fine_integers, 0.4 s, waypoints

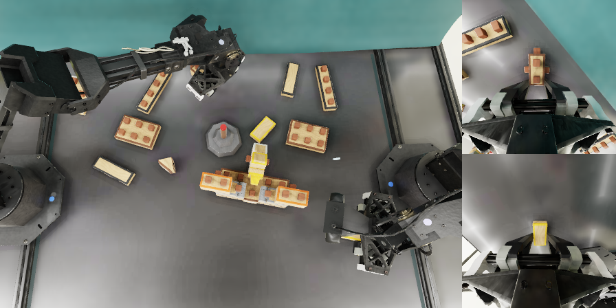R -102 -297 25, -1 2 -100, 97 -24 -1, 30. L 286 21 15, 18 20 -96, 71 -70 -2, 31. Camera -120 -7 704, 29 -2 -96, -3 -100 1
-10185,-29660,2546,-24614,-19207,-102,3038,28634,2116,1519,-27673,-11522,-3666,3076

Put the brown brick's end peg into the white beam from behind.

-9847,-30014,2005,-24816,-19258,-72,0,28633,2117,1520,-27679,-11538,-3668,0
